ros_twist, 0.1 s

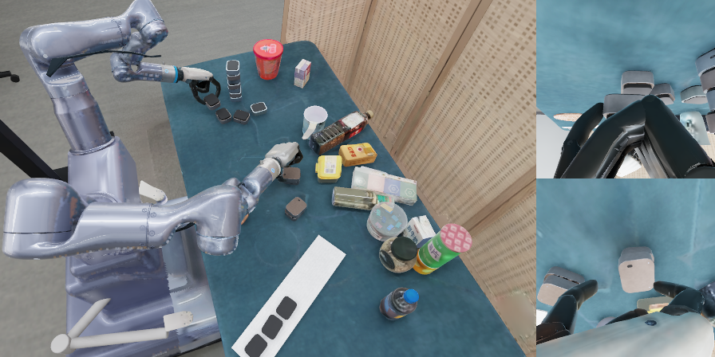R 483 0 75, 22 -9 -97, 52 85 4, 62, tips 8 88 128, -2 138 145, -13 80 91, -31 83 85, -46 81 73. L 328 392 64, 24 -65 -72, 94 33 1, 46, tips 13 93 120, 31 131 139, 33 73 86, 42 80 64, 58 79 56. Camera 252 -503 907, 17 50 -85, 95 -32 0

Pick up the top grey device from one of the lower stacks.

right_twist: {linear: {x: 0.027, y: 0.005, z: -0.011}, angular: {x: -0.11, y: -0.18, z: 0.11}}
right_gripper: {position: 0.069}
right_thumb: {thumb_x: 0.000, thumb_y: 0.000, thumb_z: 0.000}
right_index: {index_x: 0.000, index_y: 0.000, index_z: 0.000}
right_middle: {middle_x: 0.000, middle_y: 0.000, middle_z: 0.000}
right_ring: {ring_x: 0.000, ring_y: 0.000, ring_z: 0.000}
right_little: {little_x: 0.000, little_y: 0.000, little_z: 0.000}
left_twist: {linear: {x: 0.004, y: 0.026, z: -0.058}, angular: {x: 0.00, y: -0.04, z: -0.05}}
left_gripper: {position: 0.026}
left_thumb: {thumb_x: 0.000, thumb_y: 0.000, thumb_z: 0.000}
left_index: {index_x: 0.000, index_y: 0.000, index_z: 0.000}
left_middle: {middle_x: 0.000, middle_y: 0.000, middle_z: 0.000}
left_ring: {ring_x: 0.000, ring_y: 0.000, ring_z: 0.000}
left_little: {little_x: 0.000, little_y: 0.000, little_z: 0.000}
